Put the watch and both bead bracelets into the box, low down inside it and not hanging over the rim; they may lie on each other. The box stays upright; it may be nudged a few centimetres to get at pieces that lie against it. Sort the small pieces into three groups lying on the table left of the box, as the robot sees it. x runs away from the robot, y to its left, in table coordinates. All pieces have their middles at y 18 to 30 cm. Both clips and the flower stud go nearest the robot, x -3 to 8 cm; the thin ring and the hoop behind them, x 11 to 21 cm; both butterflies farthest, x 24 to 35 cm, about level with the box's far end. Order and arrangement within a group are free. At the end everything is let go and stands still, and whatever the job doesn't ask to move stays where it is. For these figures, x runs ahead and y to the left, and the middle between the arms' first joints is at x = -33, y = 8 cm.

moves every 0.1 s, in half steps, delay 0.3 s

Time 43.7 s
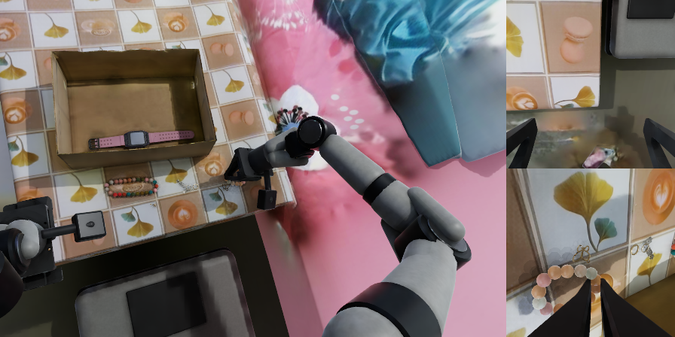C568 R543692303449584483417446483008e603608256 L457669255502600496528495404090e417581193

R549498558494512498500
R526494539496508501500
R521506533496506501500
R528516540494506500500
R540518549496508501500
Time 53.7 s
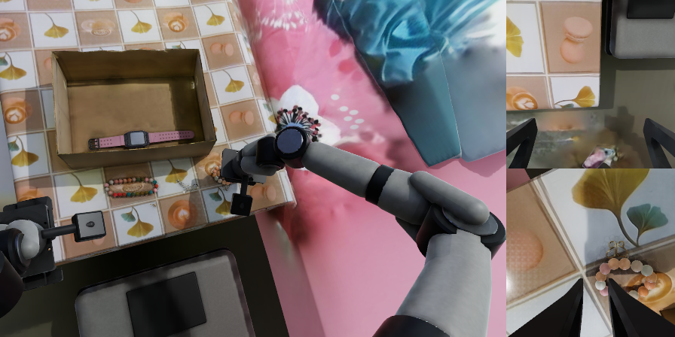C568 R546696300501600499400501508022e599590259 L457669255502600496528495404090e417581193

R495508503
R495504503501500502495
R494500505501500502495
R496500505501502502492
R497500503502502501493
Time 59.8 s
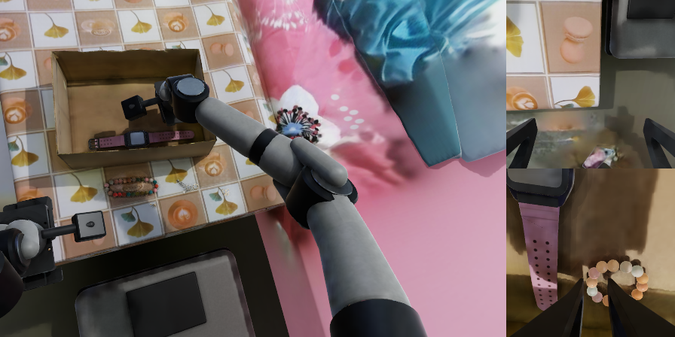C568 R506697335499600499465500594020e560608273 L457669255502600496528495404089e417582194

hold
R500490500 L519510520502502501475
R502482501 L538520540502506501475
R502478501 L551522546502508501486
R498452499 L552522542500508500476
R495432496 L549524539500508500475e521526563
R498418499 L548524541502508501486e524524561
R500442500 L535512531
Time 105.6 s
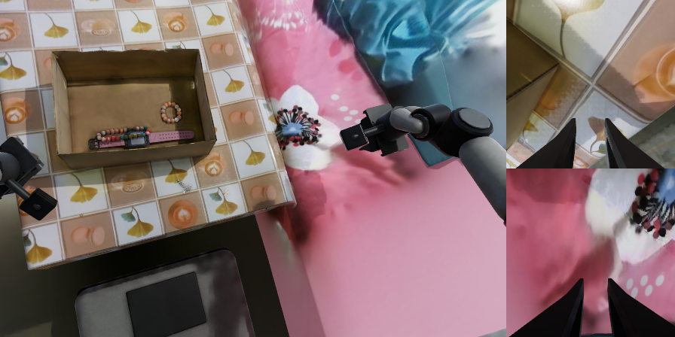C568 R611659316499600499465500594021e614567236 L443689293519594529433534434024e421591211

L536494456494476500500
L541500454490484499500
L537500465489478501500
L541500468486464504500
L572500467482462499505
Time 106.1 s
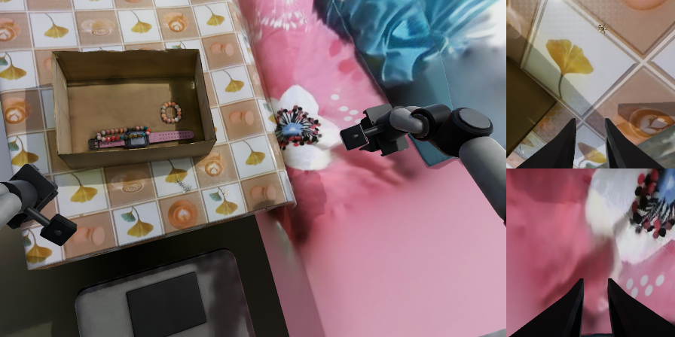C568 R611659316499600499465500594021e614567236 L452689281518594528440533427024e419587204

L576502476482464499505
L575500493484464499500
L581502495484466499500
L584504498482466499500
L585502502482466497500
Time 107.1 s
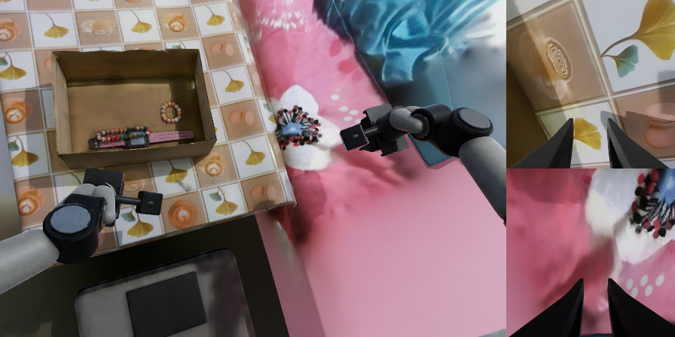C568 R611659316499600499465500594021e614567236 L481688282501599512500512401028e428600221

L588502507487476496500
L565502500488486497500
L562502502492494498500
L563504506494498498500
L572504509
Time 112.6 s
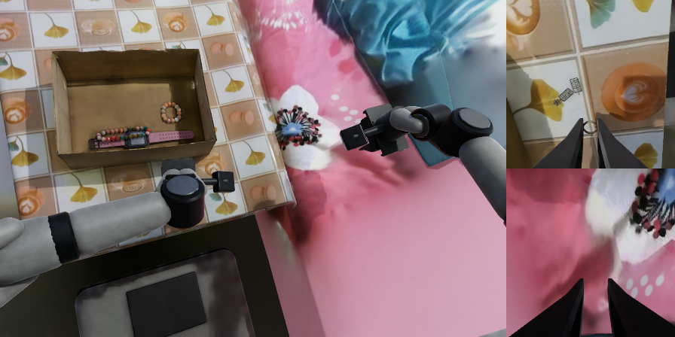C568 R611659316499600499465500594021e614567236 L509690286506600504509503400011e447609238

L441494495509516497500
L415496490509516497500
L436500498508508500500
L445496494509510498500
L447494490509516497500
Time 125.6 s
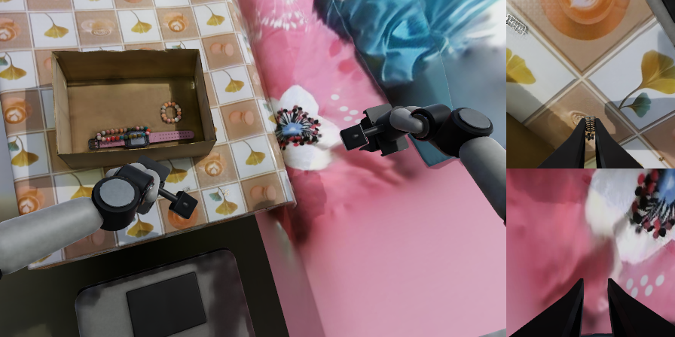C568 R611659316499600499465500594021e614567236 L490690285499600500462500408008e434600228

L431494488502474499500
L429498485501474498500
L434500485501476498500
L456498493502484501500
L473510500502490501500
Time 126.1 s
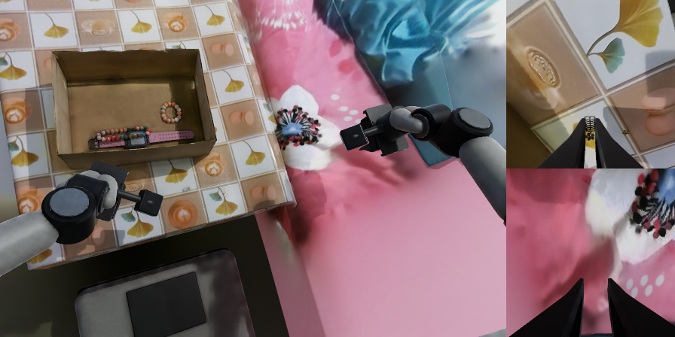C568 R611659316499600499465500594021e614567236 L473690280499600500482500402008e427597220

L481518507502494499500
L477522508502494499500
L481518507
L485512508502496499500
L485510508
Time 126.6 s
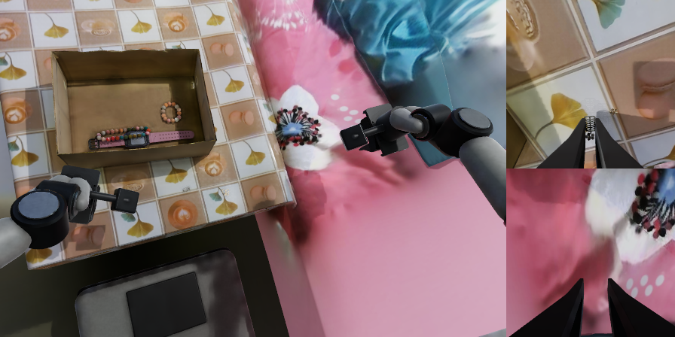C568 R611659316499600499465500594021e614567236 L464693279499600500491500400008e424597215

L489506507
L492504506502496499500
L494504507
L496506507
L498508506
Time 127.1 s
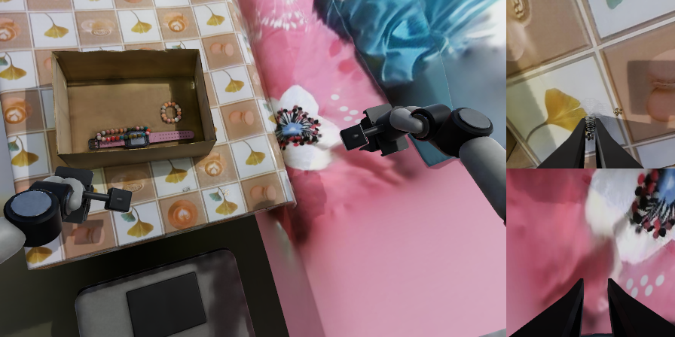C568 R611659316499600499465500594021e614567236 L461696280499600500493500400008e424599215

L500506506
L502502507502500501514
L503498509502500499512
L506496508502500499508
L502496507
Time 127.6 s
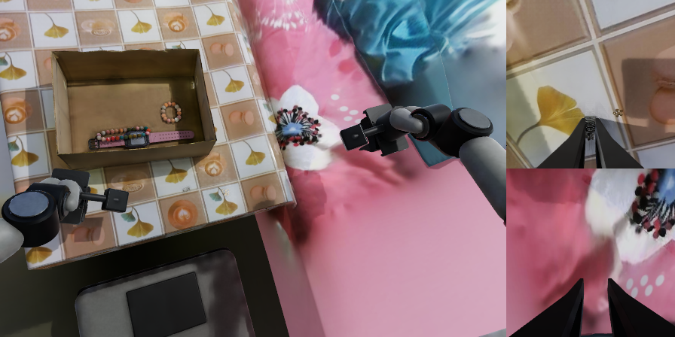C568 R611659316499600499465500594021e614567236 L460699279499600499495499400011e424600215

L502496507
L502496507
L502496507
L503498505
hold
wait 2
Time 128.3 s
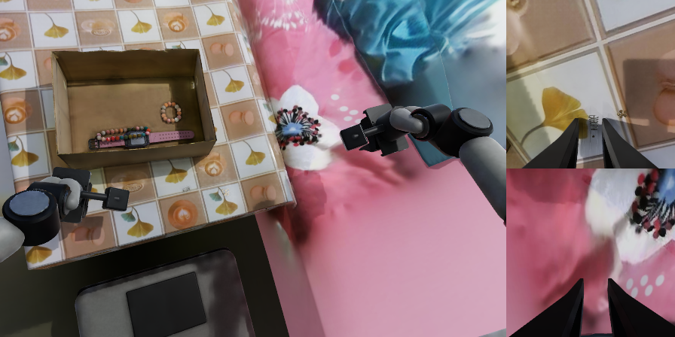C568 R611659316499600499465500594021e614567236 L460698280499600500494500400019e424600215

hold
L500488500
L500476500
L529456494500494500500
L550442488499484502500
L573460492498486499505
L582488499496490499505
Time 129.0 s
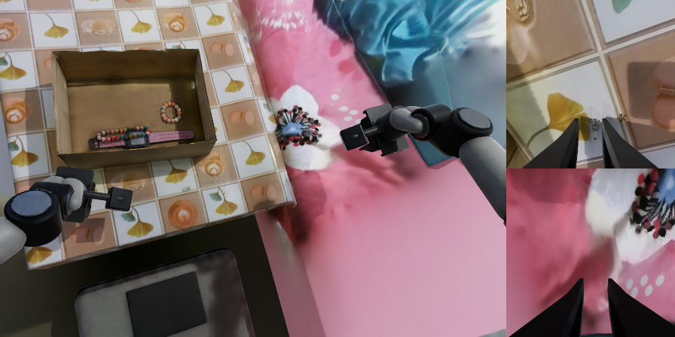C568 R611659316499600499465500594021e614567236 L463695281500600502496502400019e425600216

L576500504496490499500
L579504500494490498500
L577506502494488498500
L576504504496490499500
L578504504496490499500
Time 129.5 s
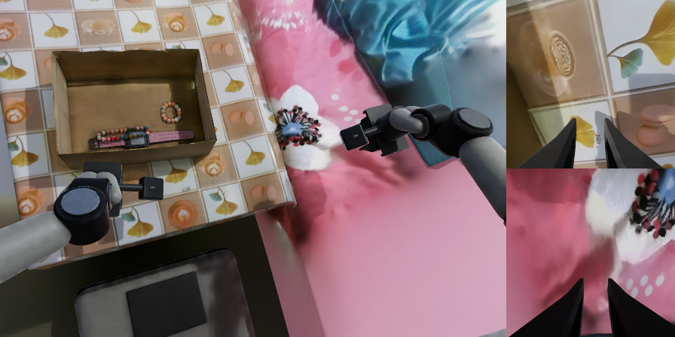C568 R611659316499600499465500594021e614567236 L480688283499600503508503400023e430602223

L577504508496488499500
L577504508496488499500
L576502510497488497500
L574502509497490497500
L566502509498490499500
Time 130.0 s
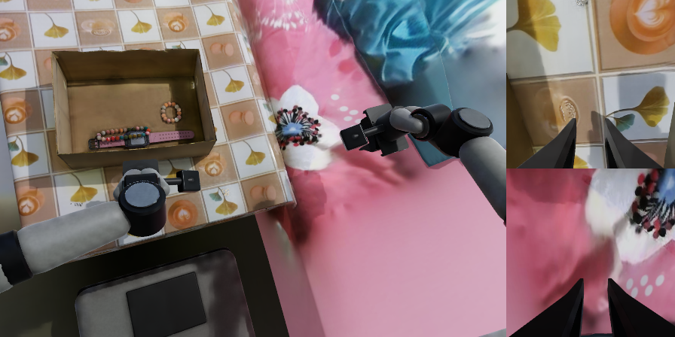C568 R611659316499600499465500594021e614567236 L498689286499600502519502402023e442610233

L549504504498494499500
L535510508
L524514511500496500500
L517516513
L519512512
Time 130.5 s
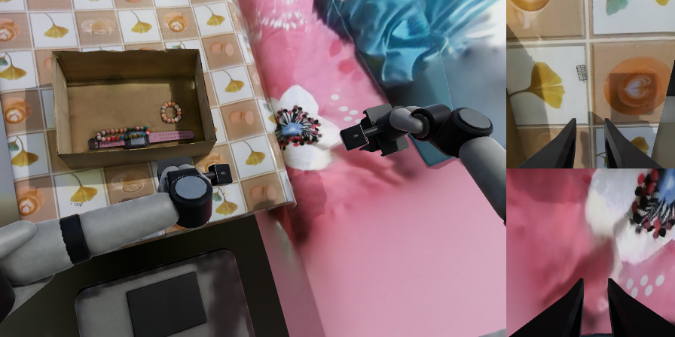C568 R611659316499600499465500594021e614567236 L512690288500600501525501403023e453616240

L516510511
L510508507
L508506507500498500500
L507506506
L506506508e512494508
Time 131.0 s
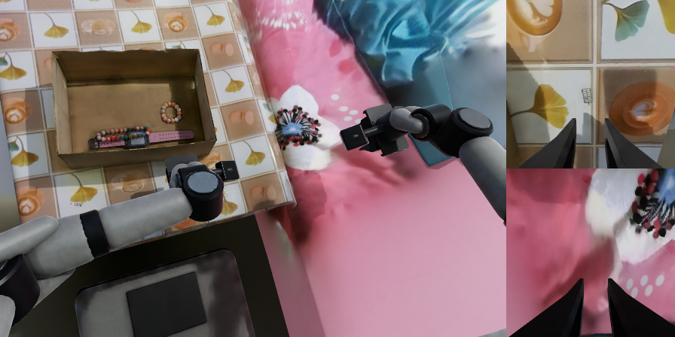C568 R611659316499600499465500594021e614567236 L515693290500600500527500404023e458618241

L507506506e510492507
L508506502
L503500505
hold
hold
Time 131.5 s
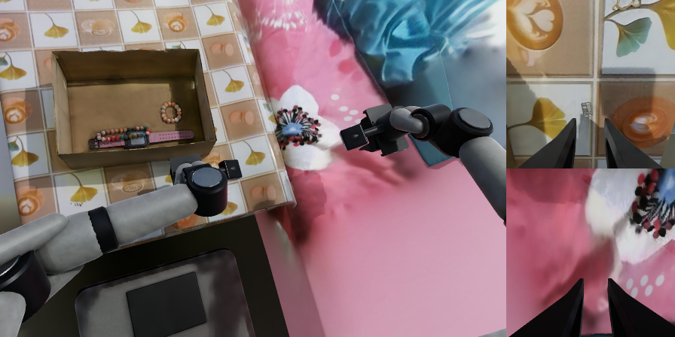C568 R611659316499600499465500594021e614567236 L518694291500600500529500404023e461618242

hold
hold
hold
hold
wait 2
L498508499
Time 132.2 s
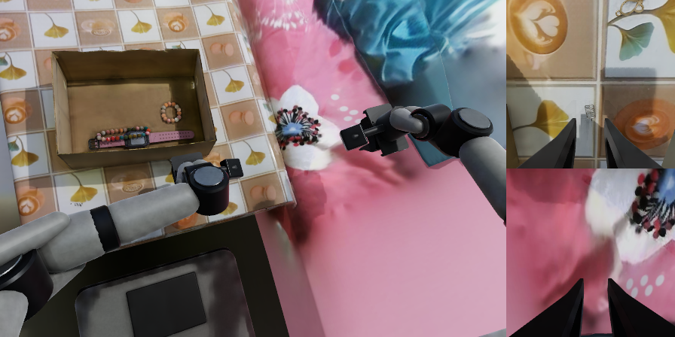C568 R611659316499600499465500594021e614567236 L518694291500600500528500404023e461618243

L498518499
L499522498
L499522498
L501518496
L502518499
L504520499
L504520499
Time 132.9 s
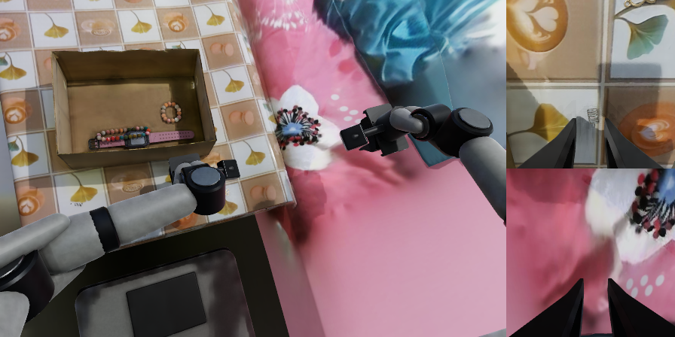C568 R611659316499600499465500594021e614567236 L516698292500600500528501404023e461619242

L505516497498500499495
L505510497499500498492
L504508493499500498492
L504506493499500498493e502500501
L503504490498500499493
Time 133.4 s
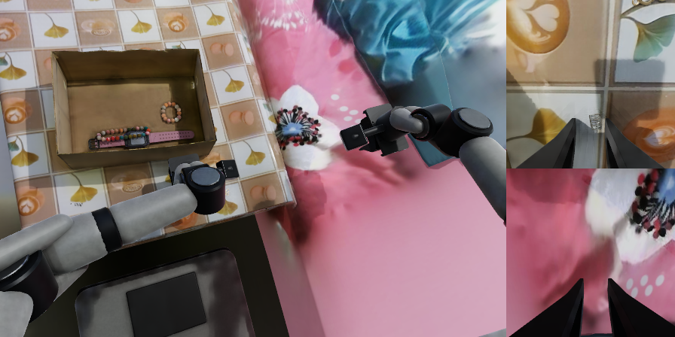C568 R611659316499600499465500594021e614567236 L517699292499600500528501404018e462620242

L500502492498500499495
L500500500500500500495
L500500500500500500495
L500500500500500500495
L501502498500500500495
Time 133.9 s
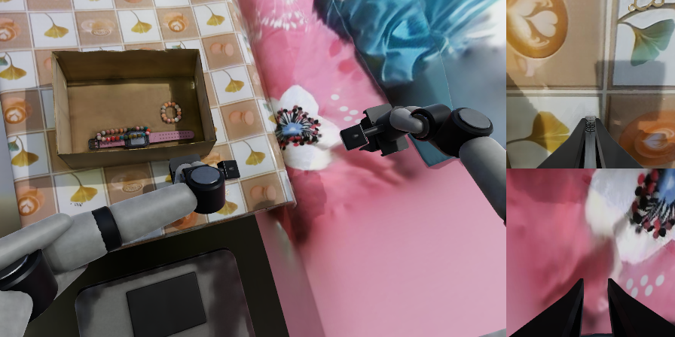C568 R611659316499600499465500594021e614567236 L517699292500600501528501404007e462620242

L501502498500500500506
hold
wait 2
L500488500
L500476500
L477454487
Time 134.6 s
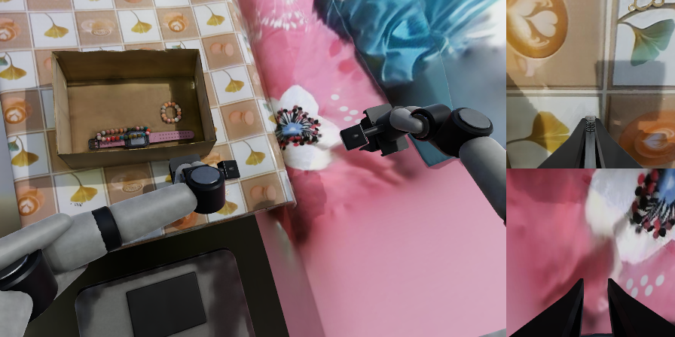C568 R611659316499600499465500594021e614567236 L517699292500600501528501404007e460618242

L451438475498502499500
L426458470498502501500
L417484469
L423500465496502501500
L430502461
L429500464
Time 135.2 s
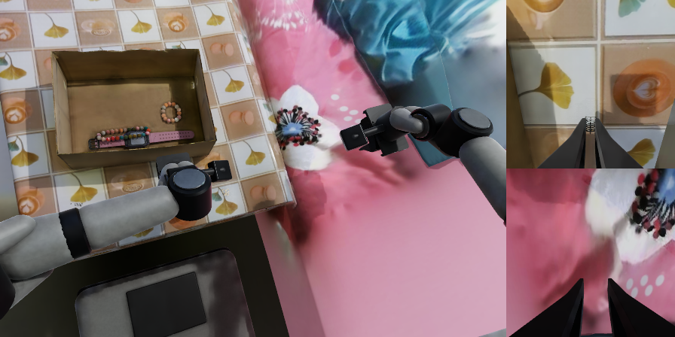C568 R611659316499600499465500594021e614567236 L506689288499600503526503403007e450612239

L428498468500502500500
L428500468e447460459
L427498466498502499500e450458458
L429494471
L427496472499502502500
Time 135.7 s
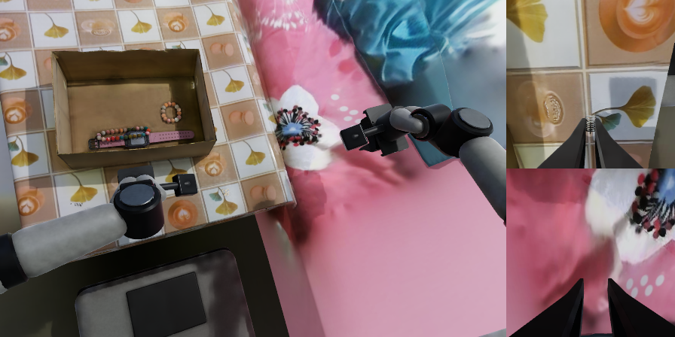C568 R611659316499600499465500594021e614567236 L490690279500600500523500403007e436607229

L428502468
L432502469500502500500
L455498483
L469510487
L479518492502504501500
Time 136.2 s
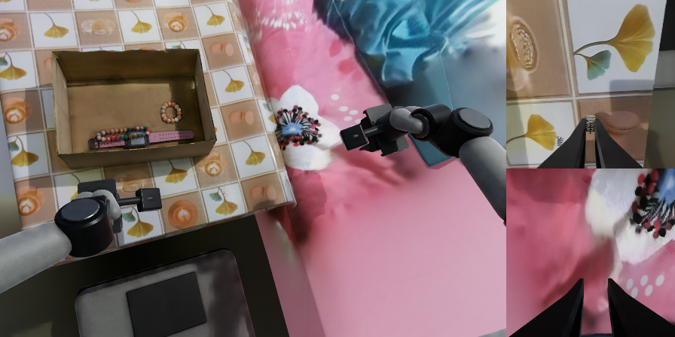C568 R611659316499600499465500594021e614567236 L473690272501600499521499402007e426599219

L478524489
L474524488
L482518491
L485514494
L487512494
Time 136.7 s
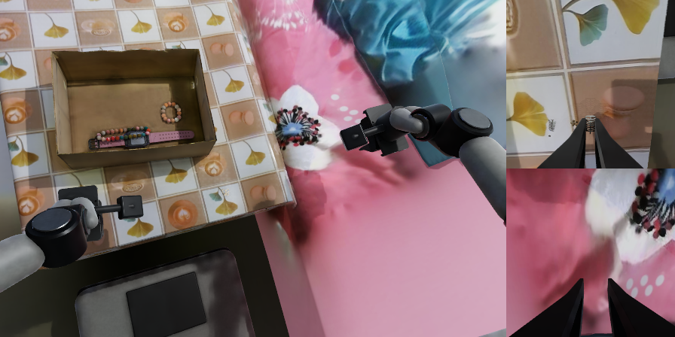C568 R611659316499600499465500594021e614567236 L467694270500600500520500402007e423597214

L489512495
L493512496
L497512497
L499512498
L500512500
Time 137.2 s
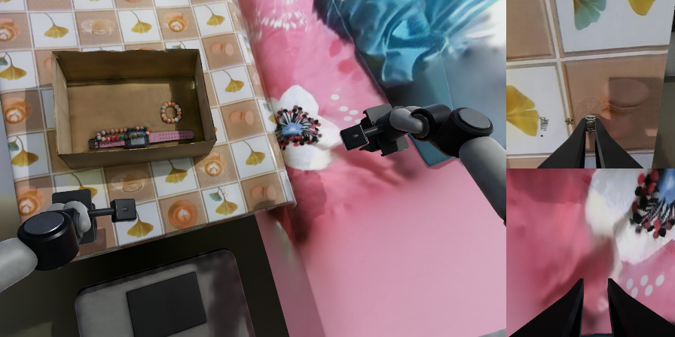C568 R611659316499600499465500594021e614567236 L465696269500600500520500402007e423598213

L500508500500500500514
L502504501500500500512
L504500501500502500508
hold
hold
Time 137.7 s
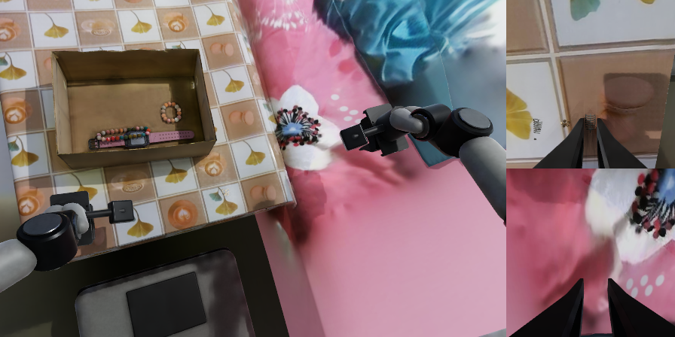C568 R611659316499600499465500594021e614567236 L464698268500600500521500402019e423599212

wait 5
L500488500
L500476500
L530458505500502500505
L556444514500502500505
L578460519499504498508
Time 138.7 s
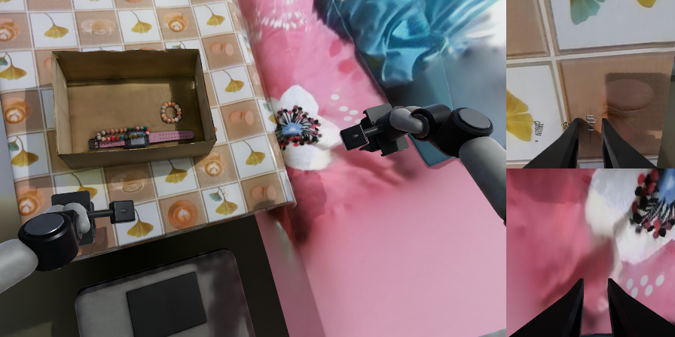C568 R611659316499600499465500594021e614567236 L465697269500600500519500402019e424599214

L586480521499506496505
L576494518
L572498519498502499505
L574500518498504499505
L577500516
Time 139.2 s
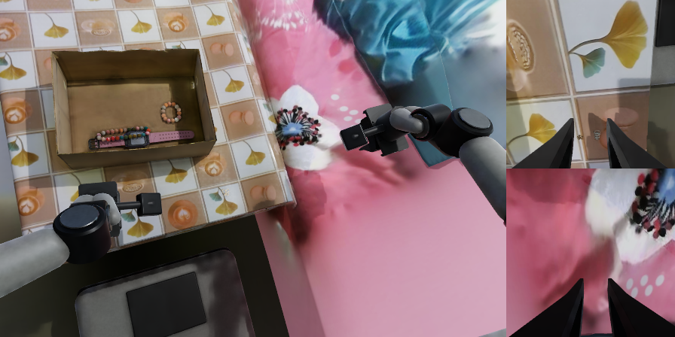C568 R611659316499600499465500594021e614567236 L480689274500600502516502401027e428600221

L577500516499504498505
L577500516498504499505
L574498518
L575498520499504498500
L576500518
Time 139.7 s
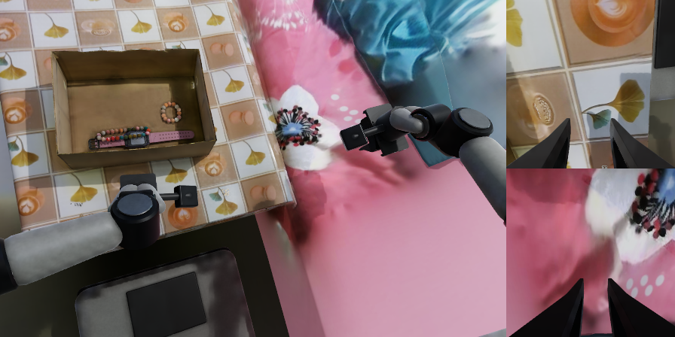C568 R611659316499600499465500594021e614567236 L497689279500600501513501401035e439605232

L572500517500504500500
L576496518
L576496518498504499500
L575500516
L575500516500504500500
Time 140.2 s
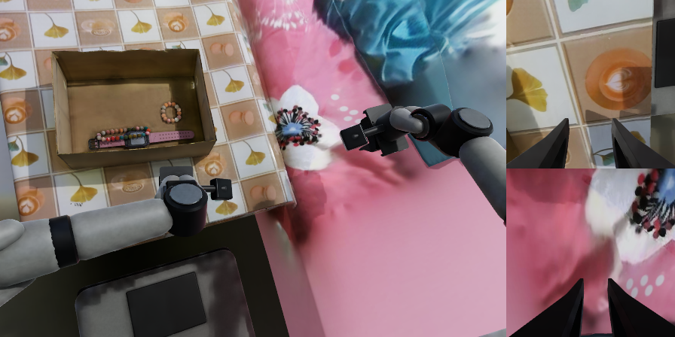C568 R611659316499600499465500594021e614567236 L514689284500600502510502401035e453609241

L573502513500504500500
L566502509498504499500
L548500506
L536508504
L529516502
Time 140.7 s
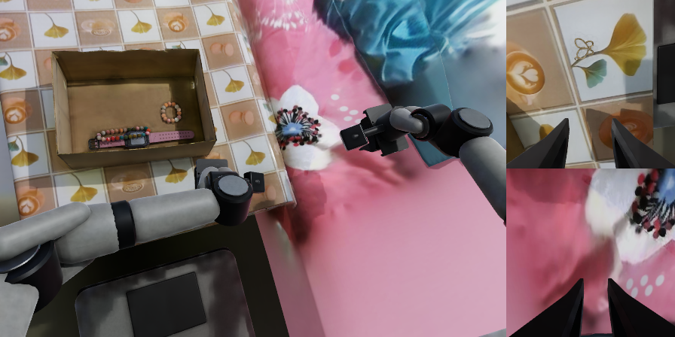C568 R611659316499600499465500594021e614567236 L531690289499600501508501400035e467611247

L525518501
L523512499e524496505
L521510500e520494504
L516508501
L513504506
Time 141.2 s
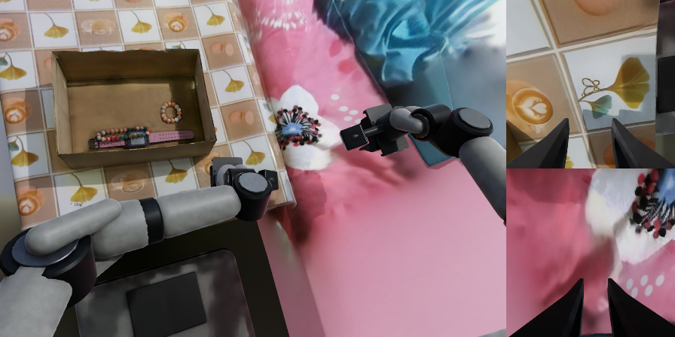C568 R611659316499600499465500594021e614567236 L538692291500600500508500400035e475612248

L511504505
L510504503
L510506501
L510506501
L506504500
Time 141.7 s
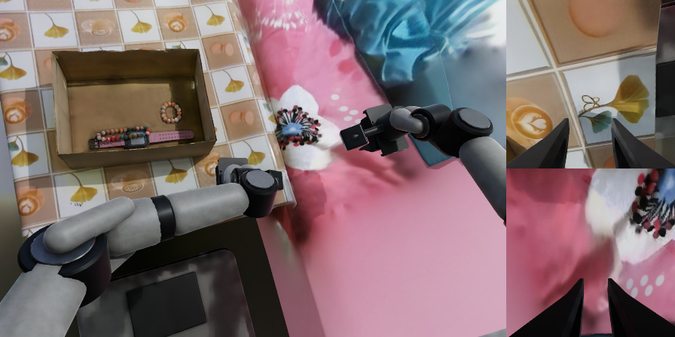C568 R611659316499600499465500594021e614567236 L540694291500600500508500400035e479611249

hold
hold
hold
L500508500
L502518501
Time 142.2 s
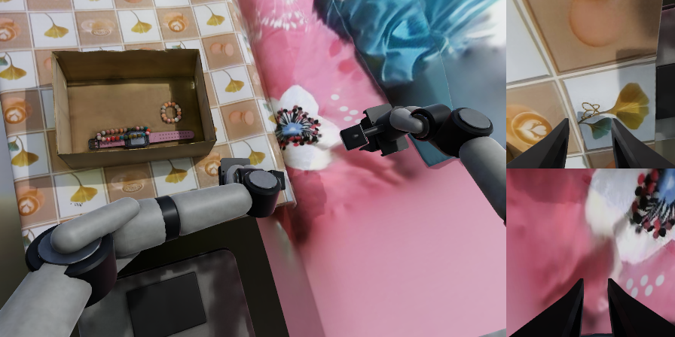C568 R611659316499600499465500594021e614567236 L541694291500600500507500400035e481612248

L501522498501498498500
L501520498
L501516498
L499516502
L498518501
L502518501
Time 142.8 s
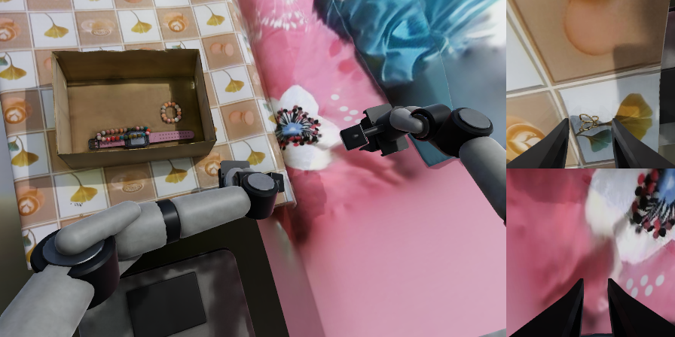C568 R611659316499600499465500594021e614567236 L542698291501600500508500400035e481614248

L501516498500500500495
L503514497500500500492e505506497
L499512498500498500492
L500500500500500500500
L500500500
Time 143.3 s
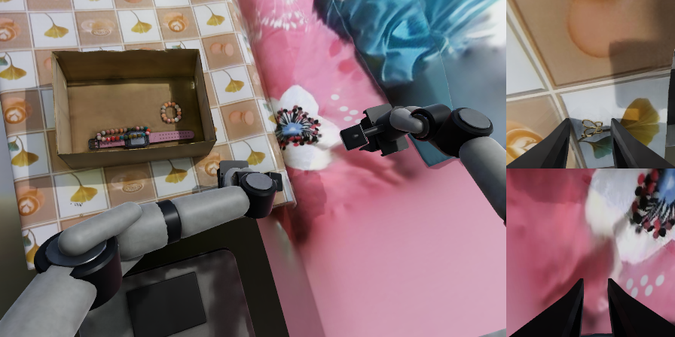C568 R611659316499600499465500594021e614567236 L543699291501600501508501400029e482615248

hold
hold
hold
hold
L497500497498498501500
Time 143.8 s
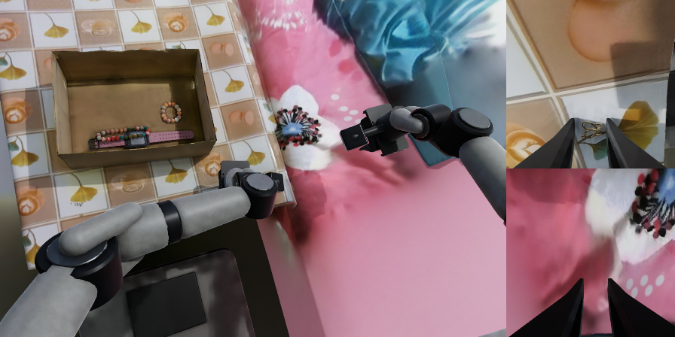C568 R611659316499600499465500594021e614567236 L543699292501600501508501400026e482615248

L493502496498496501500
L493506496
L497508497
L496508499498498501495
L496508499498498501495
L496506499498498501492
L494506498
L494506498
L494506498
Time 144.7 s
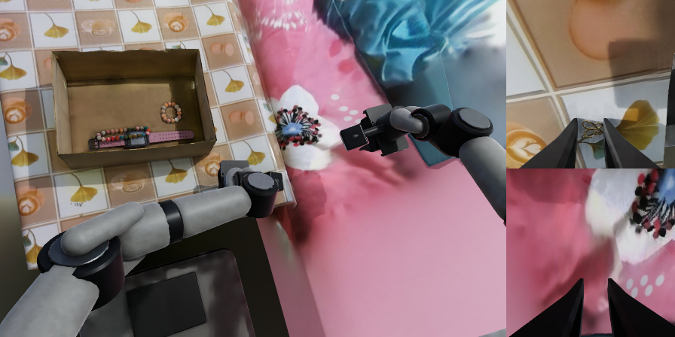C568 R611659316499600499465500594021e614567236 L542699292500600500509500400019e482615248

L494506498
L494506498
L494504498
L494502498
L494502498
L494502498
L494502498
L494498498500498500495
L494498498500498500495
L496498499500500500495
L496498499500498500506
hold
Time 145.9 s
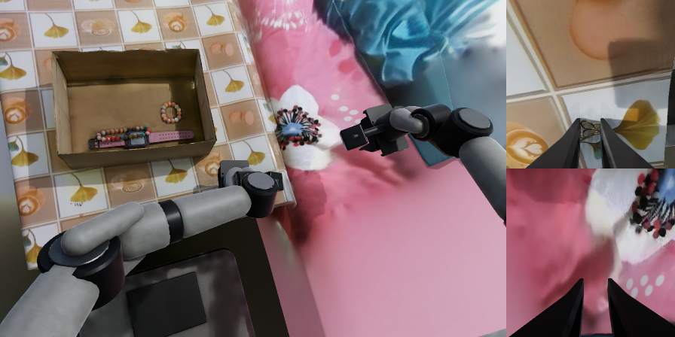C568 R611659316499600499465500594021e614567236 L542699292500600500509500400016e482615248

hold
L498502501
hold
hold
hold
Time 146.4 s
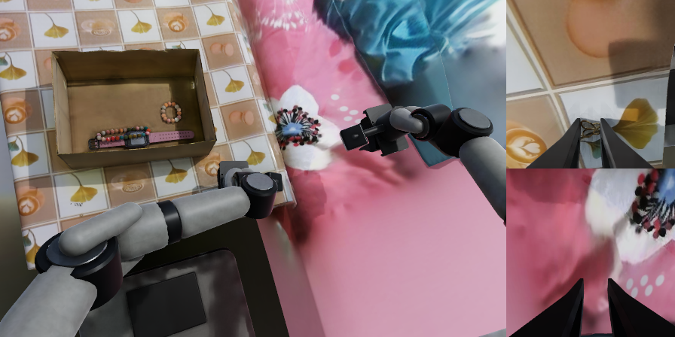C568 R611659316499600499465500594021e614567236 L542699291500600501509500400016e481615248

hold
hold
L498500499
hold
L500500500
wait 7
L502488499
L500476500
L484456499505516504500
L464440502512530508500
L438456498516536511500
L423480498514532510500
L434494499510522509500
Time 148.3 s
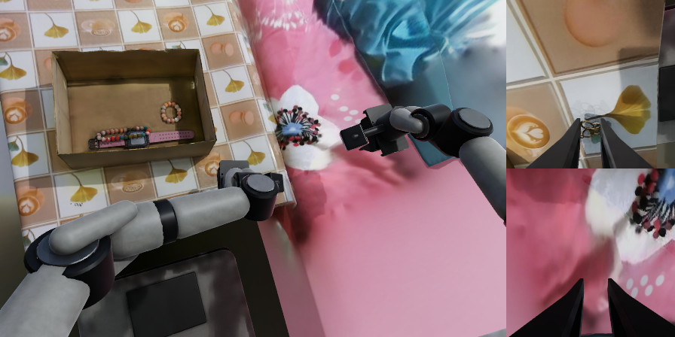C568 R611659316499600499465500594021e614567236 L539692291498600505501505400016e477611248

L436494504512522510500
L438490505514530508500
L450492500512526508500
L434496505512522510500
L437492502514530508500
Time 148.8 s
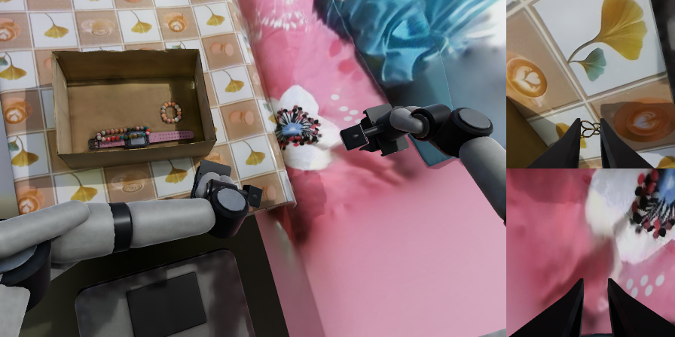C568 R611659316499600499465500594021e614567236 L524690289494599514477513404016e463602247

L446494499510526507500
L437496502512522508500
L439492503514528508500
L447494497510524507500
L441494501512524508500
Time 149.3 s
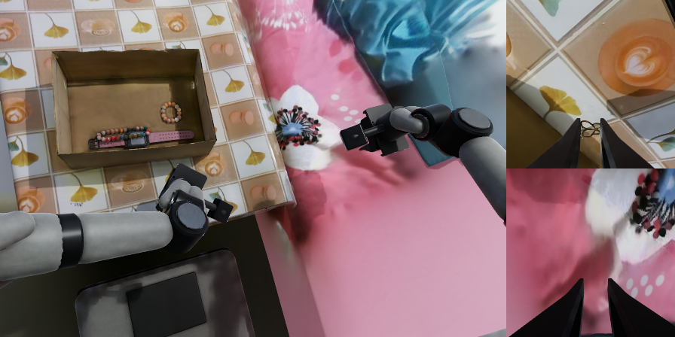C568 R611659316499600499465500594021e614567236 L509690289491596526458520411016e452593242

L439492501514530508500
L445496496510524509500
L442494499510522509500
L444492500512530508500
L449496495508524507500
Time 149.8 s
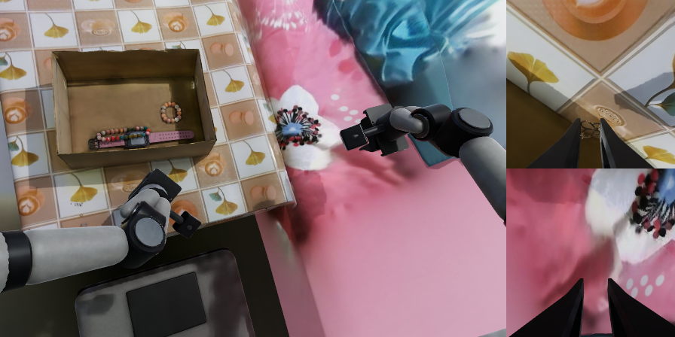C568 R611659316499600499465500594021e614567236 L492690287490593536440523423016e445585236

L438496498510522507500
L439492503514530508500
L442496499510524509500
L435496500510520509500e472490467
L441492503514528508500e468494461
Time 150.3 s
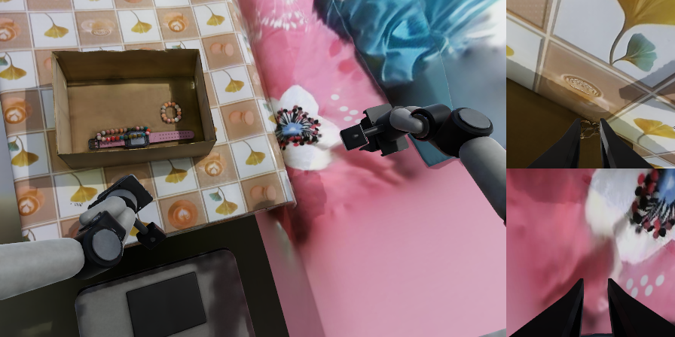C568 R611659316499600499465500594021e614567236 L481689287495588547423527442016e439579230

L443498496510522507500
L438506490502512507500
L437500494503510505500
L432496497503510503500e470500460
L419498499501506504500e467502455
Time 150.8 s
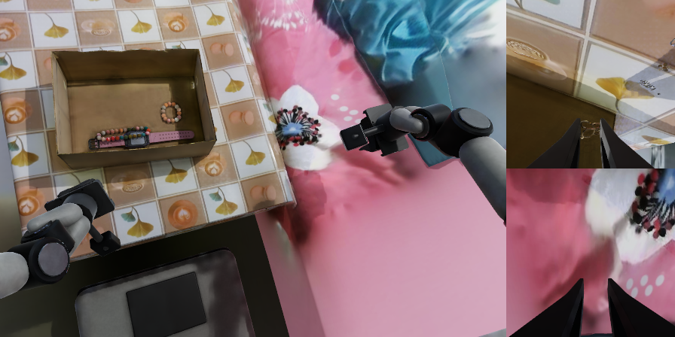C568 R611659316499600499465500594021e614567236 L466689286498584554413526457016e433576222

L419498505
L422504502
L453500505
L460498524e488512490
L460500538e490518497
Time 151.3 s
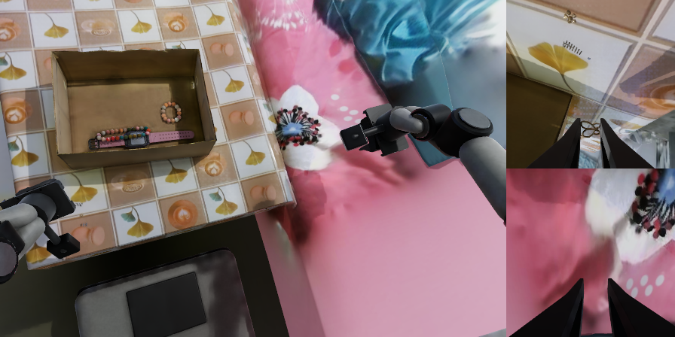C568 R611659316499600499465500594021e614567236 L447689286498583556411524461016e429576216

L440500547
L458504521
L487504536
L506504558
L497498580
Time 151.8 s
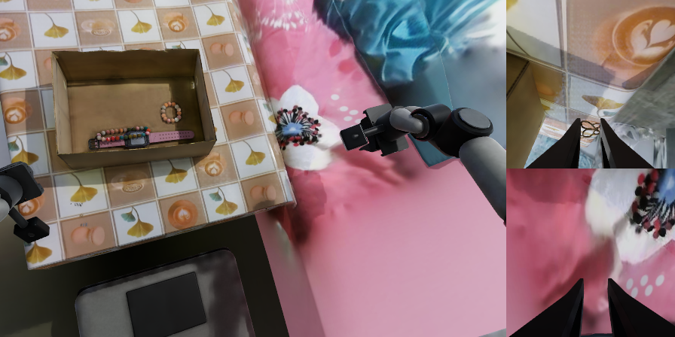C568 R611659316499600499465500594021e614567236 L433688294496582557412523460016e428579216

L502500549
L509506547
L511512555
L511504574
L520502554
